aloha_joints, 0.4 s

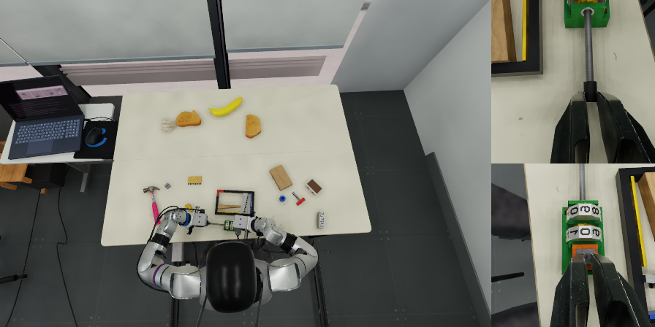R joints -19 -38 41 -36 5 59 41, 182 -11 49, 12 66 -74, 98 -19 -1, 6. L joints -22 54 -33 4 -4 -2 -70, 203 127 31, -9 -62 -78, -99 17 -1, 10. Camera 68 -35 1104, 35 -2 -94, -7 -100 0
[-0.392, 0.940, -0.583, 0.064, -0.075, -0.030, -1.225, 0.12, -0.334, -0.666, 0.710, -0.623, 0.094, 1.022, 0.717, 0.07]

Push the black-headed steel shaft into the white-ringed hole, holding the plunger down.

[-0.392, 0.922, -0.603, 0.006, -0.070, 0.044, -1.205, 0.00, -0.334, -0.666, 0.710, -0.623, 0.094, 1.020, 0.717, 0.06]
